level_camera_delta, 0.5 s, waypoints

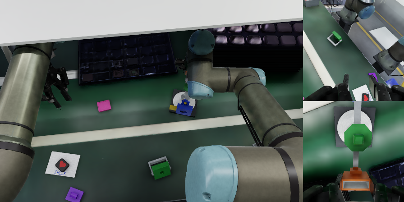R 164 875 555, 5 96 29, -97 -2 23, 49. L -289 730 350, 42 71 -57, -49 -35 -80, 39. Camera 1024, 0 90 43, 100 0 0

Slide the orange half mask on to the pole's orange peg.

R499501497500500500490 L500500500500500500499
